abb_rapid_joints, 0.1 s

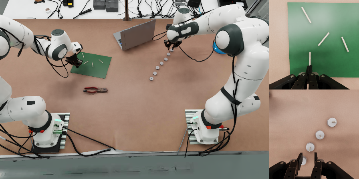R joints 10 25 7 -117 -5 141 21, 574 -354 84, 0 -1 -100, 0 -100 1, 32. L joints 10 14 -24 -144 13 155 -15, 438 388 46, -1 -1 -100, -21 -98 1, 2. Camera -222 -25 1076, 40 -3 -91, -3 -100 2
T_ROB_R: MoveAbsJ [9.9,24.8,7.5,-116.6,-4.7,141.3,20.8], vmax, fine, tool0;
T_ROB_R: g_MoveTo 31.5;
T_ROB_L: MoveAbsJ [9.9,14.3,-23.7,-144.1,12.9,154.7,-14.8], vmax, fine, tool0;
T_ROB_L: g_MoveTo 2.3;

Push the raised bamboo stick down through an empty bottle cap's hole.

T_ROB_R: MoveAbsJ [7.7,16.6,11.9,-121.8,5.0,140.3,16.2], vmax, fine, tool0;
T_ROB_R: g_MoveTo 32.1;
T_ROB_L: MoveAbsJ [12.0,7.3,-32.0,-146.8,1.6,155.8,-2.2], vmax, fine, tool0;
T_ROB_L: g_MoveTo 0.3;
